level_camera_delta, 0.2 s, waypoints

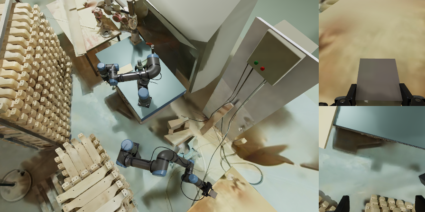R -547 1828 1058, 0 100 0, 77 0 -64, 88. L 514 2128 -19, 67 61 -43, -52 -2 -85, 61. Camera 2233, 0 92 40, 100 0 0

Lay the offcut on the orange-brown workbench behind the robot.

R500500500 L484532421500502496460
